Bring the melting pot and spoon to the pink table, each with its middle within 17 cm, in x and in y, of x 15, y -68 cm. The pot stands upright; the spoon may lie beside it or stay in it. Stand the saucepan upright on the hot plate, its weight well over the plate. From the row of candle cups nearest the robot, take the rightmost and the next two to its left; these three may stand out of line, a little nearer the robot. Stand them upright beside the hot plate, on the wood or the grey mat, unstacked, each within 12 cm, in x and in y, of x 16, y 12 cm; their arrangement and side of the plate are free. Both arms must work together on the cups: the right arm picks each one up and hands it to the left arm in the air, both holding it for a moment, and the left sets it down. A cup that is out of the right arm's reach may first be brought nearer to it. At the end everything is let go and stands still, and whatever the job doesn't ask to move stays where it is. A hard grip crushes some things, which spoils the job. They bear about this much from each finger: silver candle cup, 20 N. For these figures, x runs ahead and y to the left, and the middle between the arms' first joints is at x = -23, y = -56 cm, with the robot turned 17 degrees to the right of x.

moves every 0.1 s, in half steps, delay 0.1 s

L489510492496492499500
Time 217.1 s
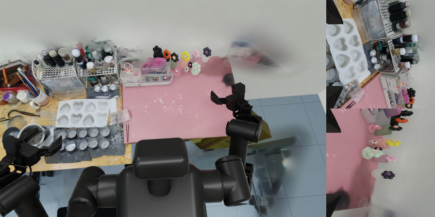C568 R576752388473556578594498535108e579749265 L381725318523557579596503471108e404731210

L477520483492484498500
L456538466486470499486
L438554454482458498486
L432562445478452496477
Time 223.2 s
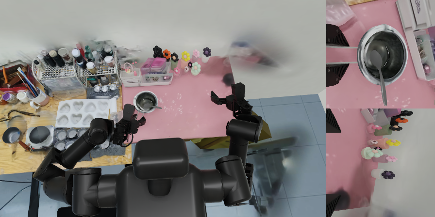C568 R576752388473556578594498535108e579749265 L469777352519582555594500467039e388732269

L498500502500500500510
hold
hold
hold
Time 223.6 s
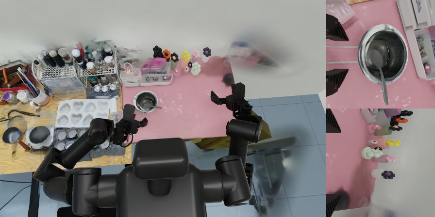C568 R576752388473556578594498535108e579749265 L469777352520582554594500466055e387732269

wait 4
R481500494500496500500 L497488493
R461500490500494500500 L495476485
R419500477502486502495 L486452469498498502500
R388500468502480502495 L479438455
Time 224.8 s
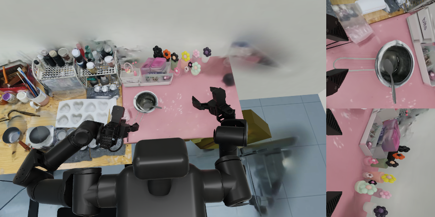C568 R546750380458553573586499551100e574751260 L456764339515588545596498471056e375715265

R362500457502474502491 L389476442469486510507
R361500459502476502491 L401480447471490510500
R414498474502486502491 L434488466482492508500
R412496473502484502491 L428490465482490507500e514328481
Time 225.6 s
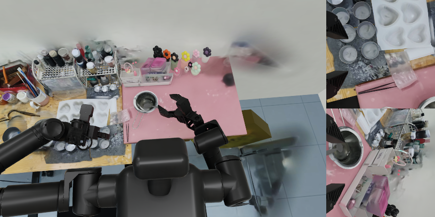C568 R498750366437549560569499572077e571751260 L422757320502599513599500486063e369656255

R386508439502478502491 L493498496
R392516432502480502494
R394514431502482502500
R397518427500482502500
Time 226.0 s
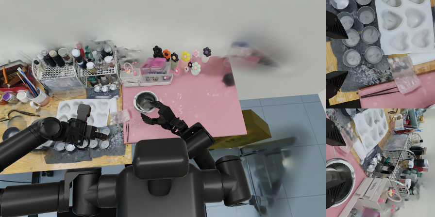C568 R476752355429548552558499581067e568752261 L420757319501599511599500488063e370655254

R397516427499480504500e494500511
R403520429502480502500e501500516
R412526433502480500500
R423538427500482500500
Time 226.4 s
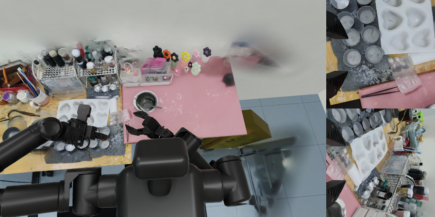C568 R456756341422546542547499588067e566752262 L420757319501599511599500487063e370655254

R435544427500482500500
R445550423498482500500e514498501
R450556424498484498500e515498505
R450554428500482498500
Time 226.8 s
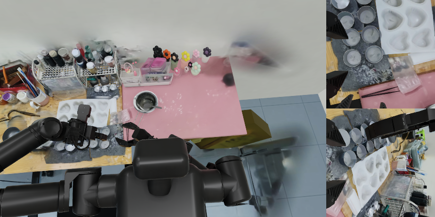C568 R442765325417546532536499593067e566752261 L420757319501599511599500487063e370655254

R447552430500482500500
R449548449500486500500
R449544463500490500500
R459526483
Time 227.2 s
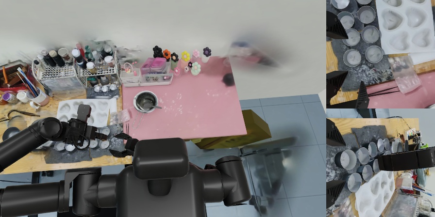C568 R433774316414546524527499596067e566752262 L420757319501599511599500487063e370655254

R471518494e484500525
R485506501e493500523
R494502501
hold
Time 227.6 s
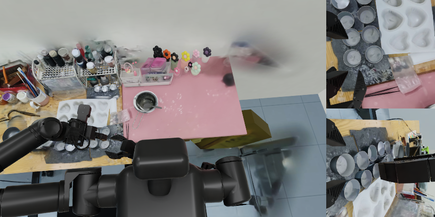C568 R428777315414545523526500597067e563752265 L420757319501599511599500487063e370655254

hold
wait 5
R489506504 L502504500
R480514510 L504506501
R465522513 L509512498
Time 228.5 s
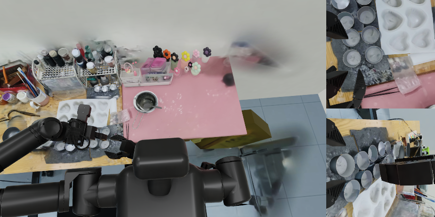C568 R427778315414545523526499597067e562752266 L420757319501599511599500488063e369655254

R456526515e462498533 L513518499
R465520513498500498495e474496537 L515522497
R481510514500500498495 L517522497
R491502506500500500491 L515520497
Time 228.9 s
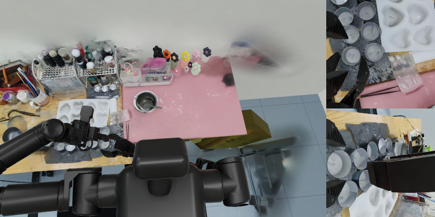C568 R420782318414546523526499597065e556752271 L422760319501599511599501488063e368658256

R498502500500500500491 L515520497
R498498500500500500491e506496522 L511514498
R498498500500500500491e506496528 L509510498
R502496502502498500491 L504506501
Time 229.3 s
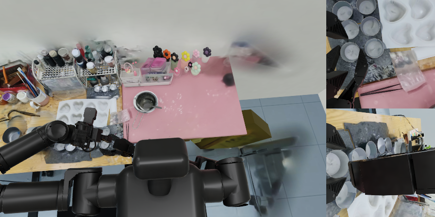C568 R419782318414546523526500597054e556752273 L424764318501599511599500488063e367662258

R502496500500496500491 L504502501
R508478500498490500491
R512458502500484500495
R514438513502484500495e522484562
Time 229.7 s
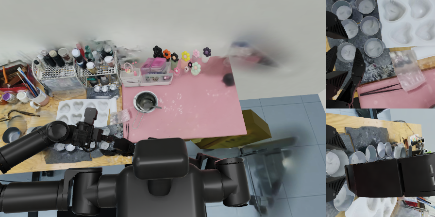C568 R420780316413546517520500598051e557751277 L424764318501599511599500488063e367663258

R513432515502486500495e517482565
R507444514504492501506
R502462509
R503482505
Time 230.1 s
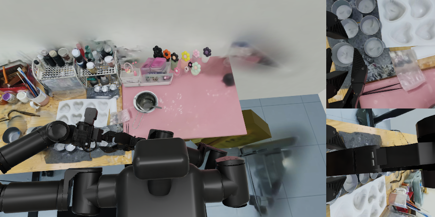C568 R421769317412546510511499599052e560749286 L425764318501599511599500488063e367663258

R501490506
R501496506
R501498504
R501496504
R501496506
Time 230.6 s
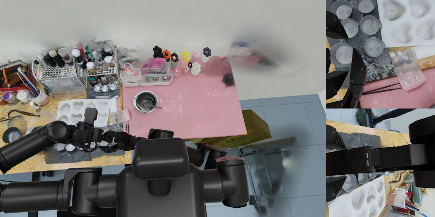C568 R422768317412546510511499599052e560749286 L425764318501599511599500487063e367663258

R501498504
hold
hold
hold
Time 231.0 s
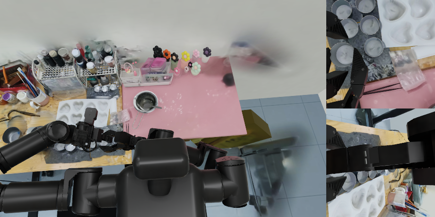C568 R422768318412546511511499599052e560748286 L425764318501599511599500487063e367663258

L498514498
L499526496
L501534494
L501536496
L498524498498500498495
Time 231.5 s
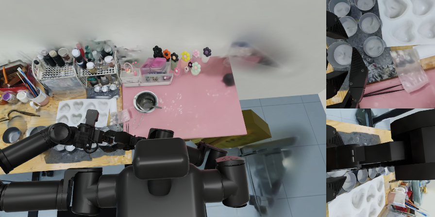C568 R422768318412546511512499599052e560748286 L425769318501599511599500487063e367666259

L498510498498500498495
L498502502500500500491
L498502500500500500491
L498502502500500500491
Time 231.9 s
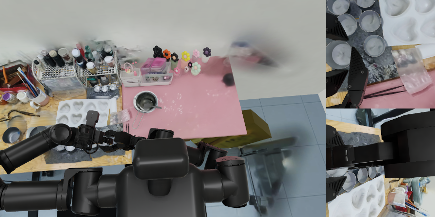C568 R422768318412546511512499599052e560748286 L425771318502599511599499487056e366669259

L500500500500500500491
L500500502500500502491
L498500502500500502495
L500500502500500500495
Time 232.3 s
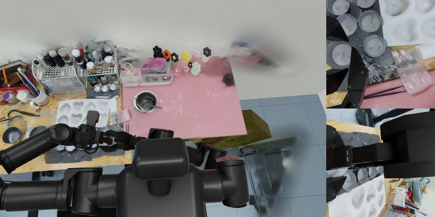C568 R422768318412546511512499599052e560748286 L425771318502599511599500487052e366669259

L500500500500500500495
L500500500500500500506
hold
hold
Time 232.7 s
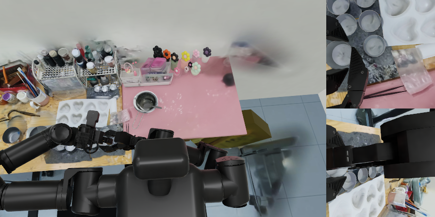C568 R422768318412546511512499599052e560748286 L425771318502599510599499487052e366669259

hold
R500502500500500500516
R500502500500500500516
R509500498500500500512e514494513 L483498503
R517502497500500500505e523494515 L469496504
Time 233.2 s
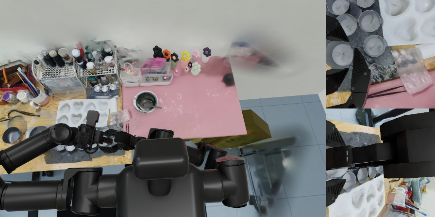C568 R422768318412546511512500599064e561748287 L424771318502599510599499487052e366668259

R534502495 L434492503500492502500
R548502487 L409490497500488500500
R552510484 L382494486500472502500
R552514486 L373498472500458502500
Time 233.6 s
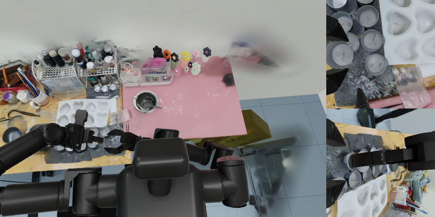C568 R429768317412546511512499599066e568747287 L410770318502599511600499493052e369656254

R546520485 L369502461500452502500
R541524482 L366502456500448502500
R530520484 L367504454498446500500e525458477
R520516484 L366504456498446500500e521468488
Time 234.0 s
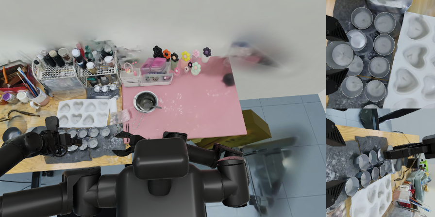C568 R438771315412546512512499599067e577746284 L384770311498599511596499527052e375644245

R509508488 L365504453498448502500
R502506490 L367504452500448502500
R500502492 L365504453500448502500
R500502492 L365506453498450502500
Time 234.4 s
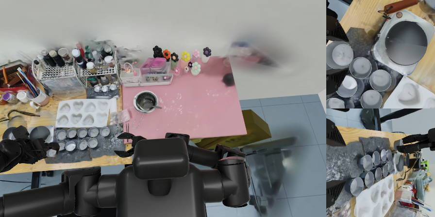C568 R440772314412546512512499599067e580746283 L356770302494599509579499561052e377641243

R500502492 L374516457498462502500
R500504492 L385526462500474500500
R499502494 L422544472500486500500e476540528
R499502496 L449558479498494502500e478544526
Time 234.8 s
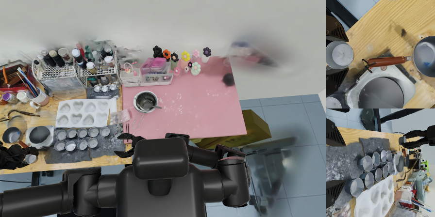C568 R440773314412546511512499599067e580746283 L332774295492599507562499578052e374646246

L482560488
L495552497
L500532498
L503518496
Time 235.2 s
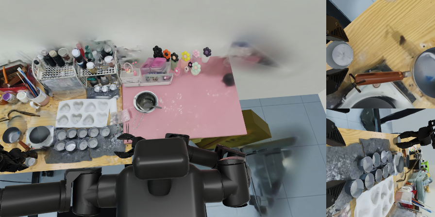C568 R440773313412546511512499599067e580746283 L328785293492599506561500579052e370654249

L500508500500500500514
L502506498500500500513
L500502498500500500510
hold
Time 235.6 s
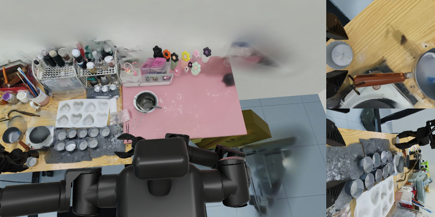C568 R440773313412546511512499599067e580746283 L328786293491599506561500580062e369655249

hold
hold
L502486498
L505470497
L510444500500504500500
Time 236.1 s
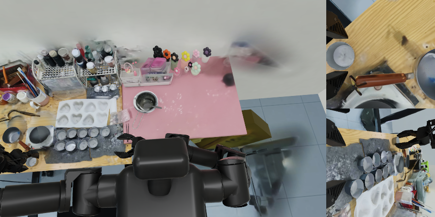C568 R440773313412546511512499599067e580746283 L328785293491599506561501579064e370653249

L520428502502508498500
L542442515502526498500
L563464521500540500500
L586486530500552498500
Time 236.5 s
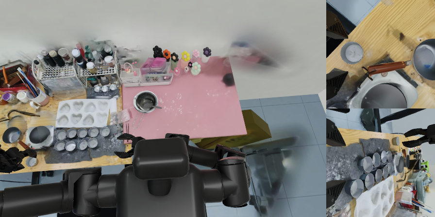C568 R440773313412546511512499599067e580746283 L333773293492599507571501571064e374644247

L591494535502560498500
L597500536503560496500
L597500536503560496500
L597500536502562498500e505488513
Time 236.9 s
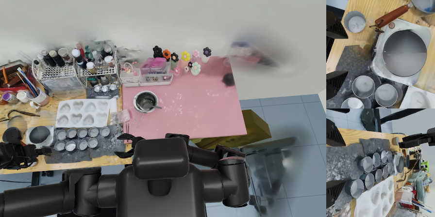C568 R440773313412546511512499599067e580746283 L354773299497599509596500529064e377641246

L597498536500562498500e505490517
L598500531498562498500
L595500532500560498500
L598502531500560498500
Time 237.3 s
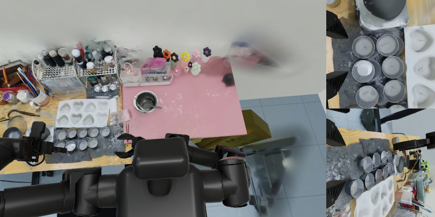C568 R440773313412546511512499599067e580746283 L370772305500599510599501490064e377640249

L598502531500562498500
L600504531501558496500
L600506531500554498500
L598516531500538498500
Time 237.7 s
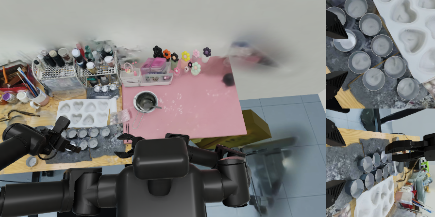C568 R440773313412546511512499599067e580746283 L389773311505599509586501449064e375642254

L598522531498524498500
L575522522498512498500
L554516517
L525508507
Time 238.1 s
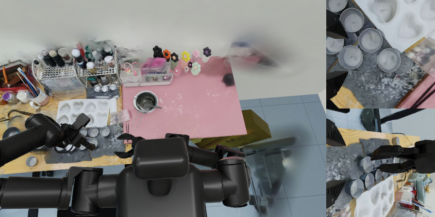C568 R440773313412546511512499599067e580746283 L405777317507599508578500437064e372650262

L510502502
hold
hold
L500510500
L500522500
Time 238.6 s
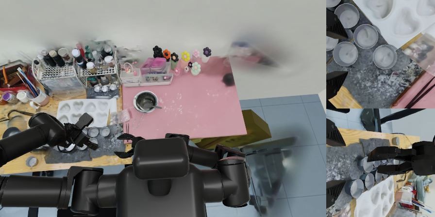C568 R440773313412546511512499599067e580746283 L407778317507599508577499437064e371652264

L500534500
L500540500
L500532502500500500495
L497520504500500500495
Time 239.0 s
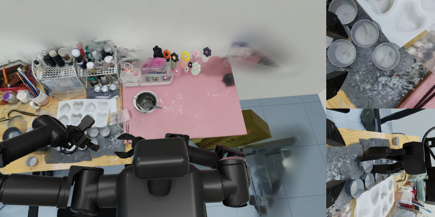C568 R440773313412546511512499599067e580746283 L407784317507599508577499436064e370657265

L497508505502500500491
L500502502500500500491
L500500502500500500491
L500500502500500500491
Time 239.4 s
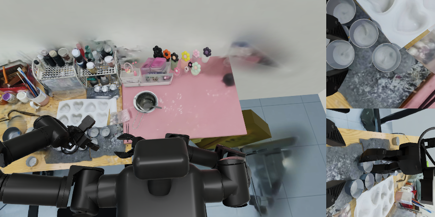C568 R440773313412546511512499599067e580746283 L407786317507599508577500436053e369660266

L500500500500498500491
L500500500500498500491
L500500500500500500495
L500490500500500500495
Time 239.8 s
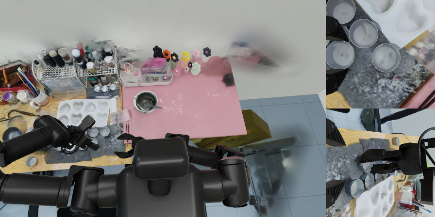C568 R440773313412546511512499599067e580746283 L407786317507599508577500437052e369659266

L500480500500500500495
L504462501500498500506
L508450500500494500500
L529454498502476500500
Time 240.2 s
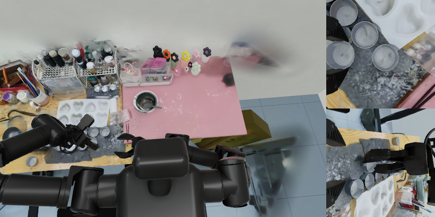C568 R440773313412546511512499599067e580746283 L408780317507599508579499439052e370656265

L549466498502458500500
L571486492500446500500
L580500496500438500500
L568524490498454498500
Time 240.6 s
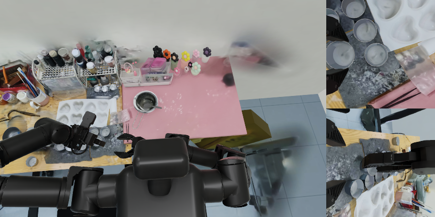C568 R440773313412546511512499599067e580746283 L417776318503599511595501469052e370656264

L545538489498472498500
L524544491498486500500
L512544492e488562498
L500530498
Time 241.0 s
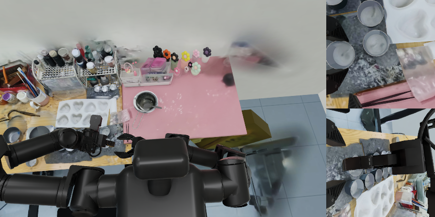C568 R440773313412546511512499599067e580746283 L425783316501599511599500487052e367668266

L500516498
L498504502500500500515
L498502500500500500515
R491504502 L498488500500500500512
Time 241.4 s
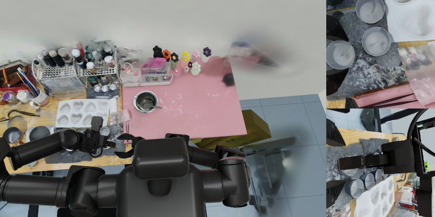C568 R440773313412546511512499599067e579746283 L426786316502599511599499487057e366672265

R482510507 L500476502500500500505
R467518510 L502450502
R454524513 L502430502
R461520510 L499420506
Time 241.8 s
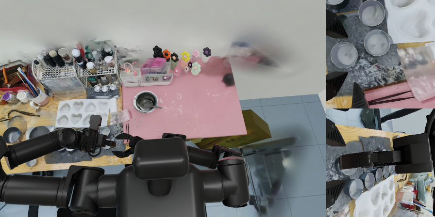C568 R435776315412546511512499599067e576747283 L425779316502599510599499488066e368666265

R472512508 L499422506
R487506505 L499442504
R494500501 L499460504
L500480498
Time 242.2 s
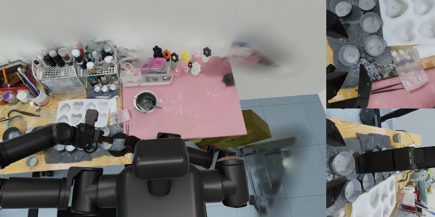C568 R430778316412546511512499599067e570748284 L425765317502599510599499488066e371653262

L500492500
hold
hold
hold
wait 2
